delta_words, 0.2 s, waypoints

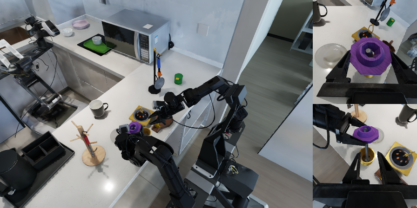R -23 809 638, -82 56 -12, -14 0 99, 37. L -117 857 615, 5 26 97, 94 -33 4, 85. Camera 996, 1 73 69, 100 -1 0

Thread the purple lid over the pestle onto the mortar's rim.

R right 0 tipaway 1 open 1 L right 15 away 5 tipnear 2 tipleft 5 close 40
